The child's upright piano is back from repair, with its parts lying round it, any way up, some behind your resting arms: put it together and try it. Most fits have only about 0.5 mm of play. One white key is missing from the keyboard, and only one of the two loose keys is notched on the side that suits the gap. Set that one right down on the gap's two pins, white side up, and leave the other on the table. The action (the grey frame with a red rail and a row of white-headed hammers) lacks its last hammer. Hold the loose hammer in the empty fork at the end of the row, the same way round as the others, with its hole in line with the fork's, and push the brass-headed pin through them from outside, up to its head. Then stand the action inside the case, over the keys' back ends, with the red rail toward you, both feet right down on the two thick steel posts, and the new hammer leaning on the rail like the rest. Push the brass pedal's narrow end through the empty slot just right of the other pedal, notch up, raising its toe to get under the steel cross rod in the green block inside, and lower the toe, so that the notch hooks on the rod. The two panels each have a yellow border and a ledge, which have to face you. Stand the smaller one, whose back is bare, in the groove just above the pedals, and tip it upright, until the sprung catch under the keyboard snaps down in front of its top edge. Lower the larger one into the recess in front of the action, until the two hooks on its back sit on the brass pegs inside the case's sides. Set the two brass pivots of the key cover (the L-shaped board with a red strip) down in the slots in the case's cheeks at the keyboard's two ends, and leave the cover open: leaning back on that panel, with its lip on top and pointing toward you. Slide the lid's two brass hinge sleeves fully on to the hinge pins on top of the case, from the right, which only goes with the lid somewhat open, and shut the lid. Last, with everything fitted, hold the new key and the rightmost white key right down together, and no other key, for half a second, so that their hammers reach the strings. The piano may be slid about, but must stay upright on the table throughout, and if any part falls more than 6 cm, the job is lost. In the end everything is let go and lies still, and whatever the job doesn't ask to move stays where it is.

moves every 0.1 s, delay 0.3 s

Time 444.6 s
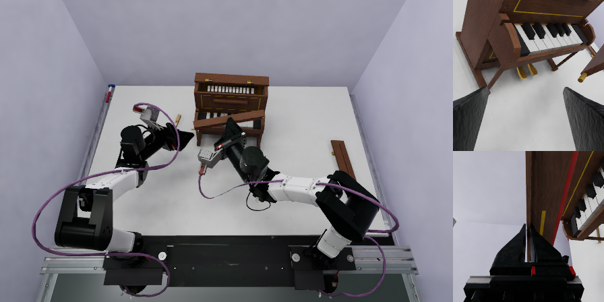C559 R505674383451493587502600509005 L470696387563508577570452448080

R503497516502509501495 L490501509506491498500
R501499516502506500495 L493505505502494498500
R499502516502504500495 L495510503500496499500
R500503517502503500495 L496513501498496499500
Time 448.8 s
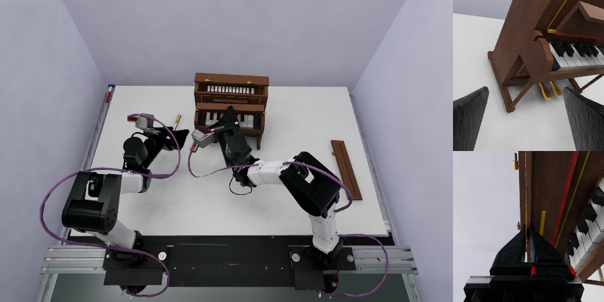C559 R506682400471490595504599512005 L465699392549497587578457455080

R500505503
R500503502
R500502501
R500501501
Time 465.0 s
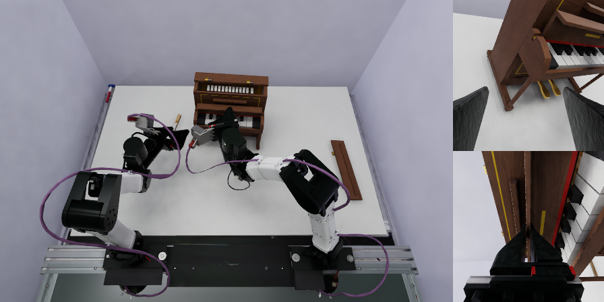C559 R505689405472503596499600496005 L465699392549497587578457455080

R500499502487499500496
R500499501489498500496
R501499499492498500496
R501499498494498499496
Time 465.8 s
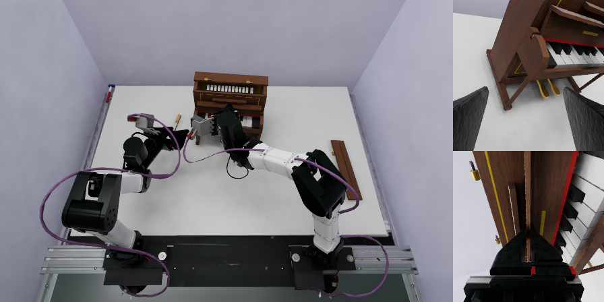C559 R505688407472522593497597476005 L465699392549497587578457455080

R502499497
R502499497
R502499498
R503499498
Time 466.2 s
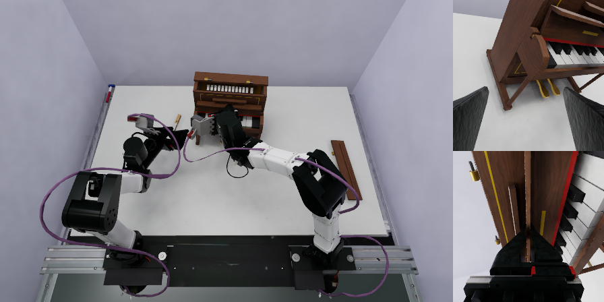C559 R505688407472523593497597475005 L465699392549497587578457455080

R501498498
R498497497500499499496
R498497498
R498496500
R499496500
R499496500
R499495500
R499495500
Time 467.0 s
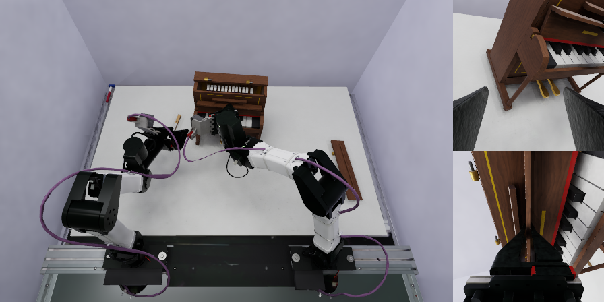C559 R505688408472524593497597475005 L465699392549497587578457455080

R499496499
R499496499
R499496499
R499496500
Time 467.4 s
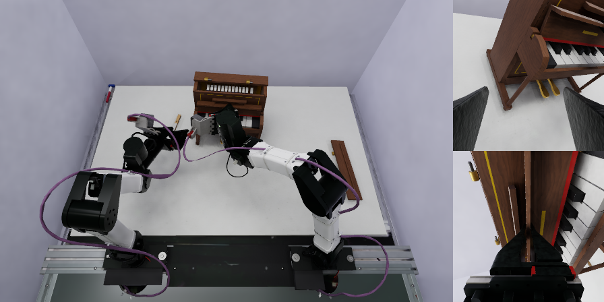C559 R505688408472524593497597474005 L465699392549497587578457455080

R500497501501500499518
R501498502500500499518
R501500502500500499516
R508501502500504496500
R510500502501506495500
R512500502501507494500
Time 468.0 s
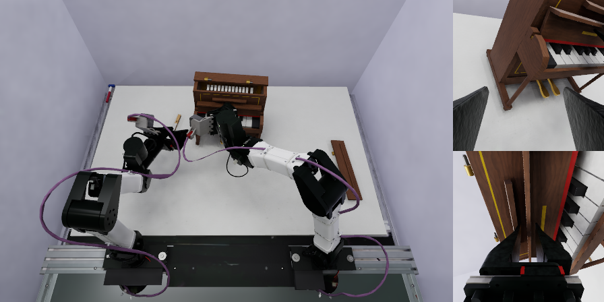C559 R503688407468524591496596473021 L465699392549497587578457455080

R513500503502507494500
R513500503502507494500
R513500503502507494500
R512500503502506494500
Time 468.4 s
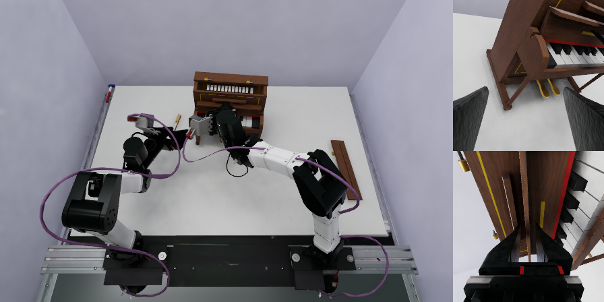C559 R502688407466525591495596472021 L465699392549497587578457455080

R512500503502506494500
R512500502502506495500
R509499501501505496500
R507499501501504498500
R505499500501503499500
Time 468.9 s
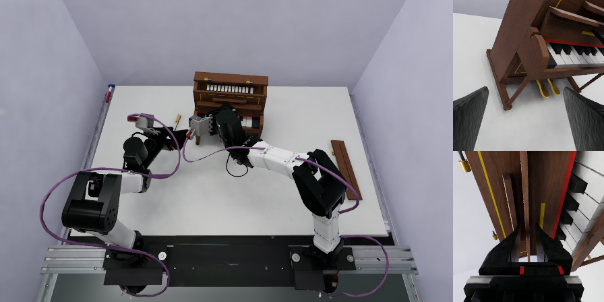C559 R503689407467525591496596472021 L465699392549497587578457455080

R503498500
R501498500
hold
hold
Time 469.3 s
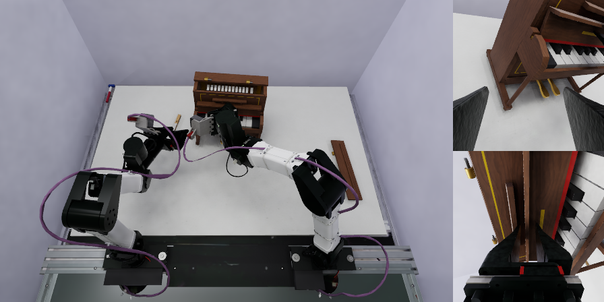C559 R505689408471525592499596473021 L465699392549497587578457455080

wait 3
R498499499
R496498497500499501500
R493498495500498501500
R491499494
R486499491500496501500
R481499488500494501500
R478499485500493501500
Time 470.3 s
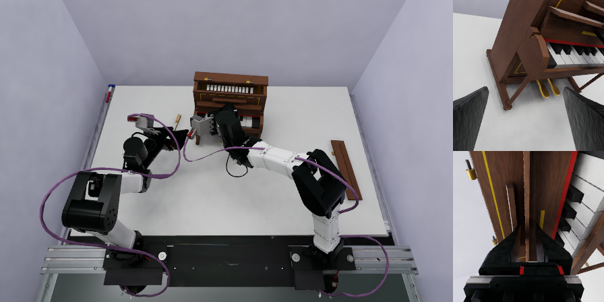C559 R505689408473525593499596473021 L465699392549497587578457455080

R478500483499493500500
R482501481499494500500
R487502482498495499500
R491501483498496500500
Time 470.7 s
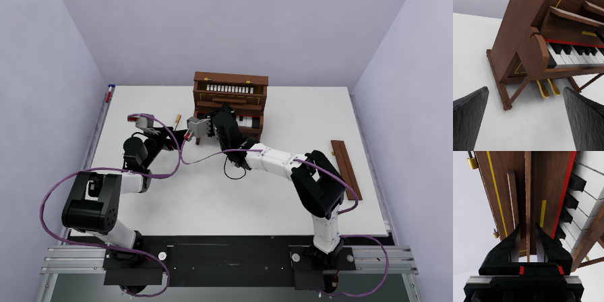C559 R502688405470524593499597475021 L465699392549497587578457455080

R495502486498496499500
R497502485498497499500
R498501484498497500500
R499501482497497500500
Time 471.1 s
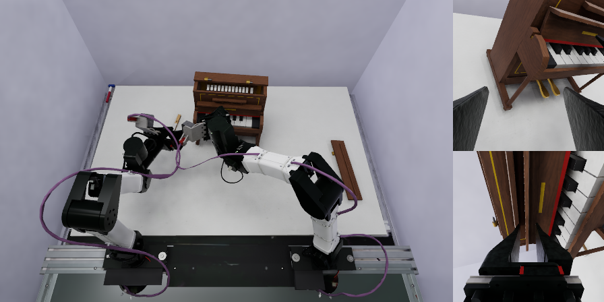C559 R498688402468523592499597475021 L465699392549497587578457455080

R499500483497497500500
R500499484498497500500
R500502486497497500500
R501505487497497500500
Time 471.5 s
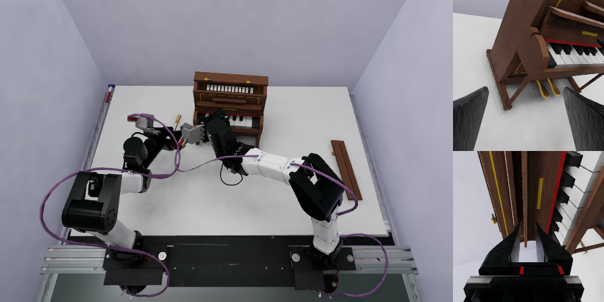C559 R497688400468523592500597476021 L465699392549497587578457455080

R500505489497497500500
R500504490497497500500
R499503490497497500500
R499502490497497500500
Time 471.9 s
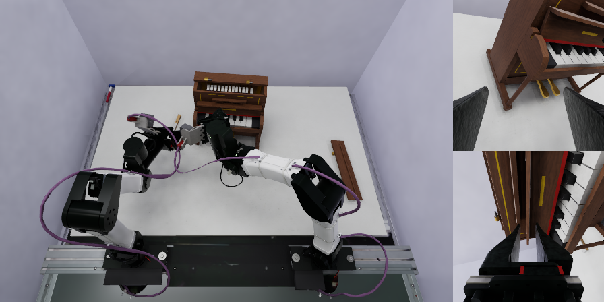C559 R497687399468522592499597476021 L465699392549497587578457455080

R499502491497497500500
R499504494497497500500
R499507497497498500500
R498509499497498499500
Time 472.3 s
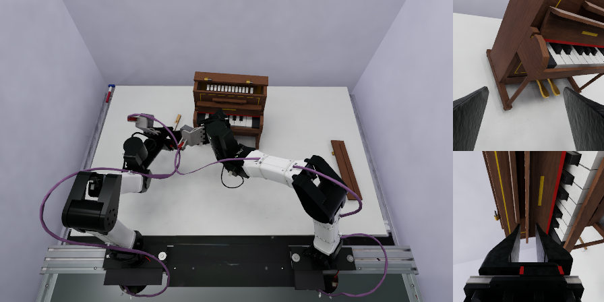C559 R497686397468523592500597476021 L465699392549497587578457455080

R498508500
R499505500
R499503501
R500502501
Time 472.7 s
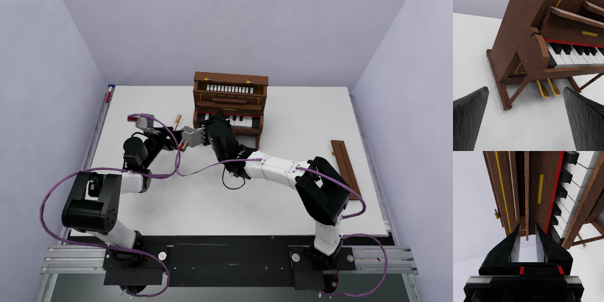C559 R497686396466524591499597474021 L465699392549497587578457455080

R500501501
hold
hold
hold
